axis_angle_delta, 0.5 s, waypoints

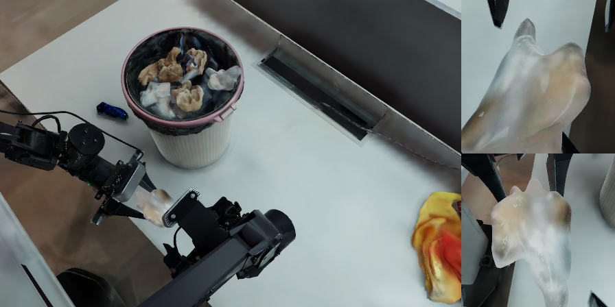R 345 -167 165, -18 75 -64, 98 14 -11, 87. L 330 -69 133, 34 -78 -53, -91 -41 1, 48. Camera 269 -379 866, 32 35 -88, 74 -67 0

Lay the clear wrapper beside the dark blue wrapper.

right position: 1.8 -9.4 2.4; rotation: 0.24 -0.23 -0.94 25.2; gripper: 8.8
left position: -1.6 13.0 -2.3; rotation: -0.01 -0.02 1.00 17.0; gripper: 0.4
